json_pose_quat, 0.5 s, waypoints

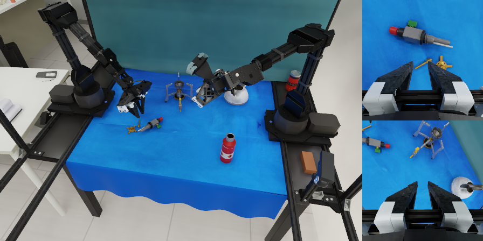R -80 -80 227, 59 43 -69, 79 -51 35, 20. L -78 192 66, -15 -38 -92, -95 32 2, 27. Camera -819 -128 792, 70 13 -70, 17 -99 -1
{"right": {"position": [-0.080, -0.080, 0.227], "rotation": [0.024, -0.773, -0.495, -0.395], "gripper": 0.020}, "left": {"position": [-0.078, 0.192, 0.066], "rotation": [0.174, 0.574, -0.793, 0.111], "gripper": 0.027}}

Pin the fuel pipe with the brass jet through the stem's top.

{"right": {"position": [-0.075, -0.081, 0.229], "rotation": [0.029, -0.767, -0.510, -0.389], "gripper": 0.021}, "left": {"position": [-0.065, 0.205, 0.064], "rotation": [0.224, 0.324, -0.917, 0.067], "gripper": 0.026}}
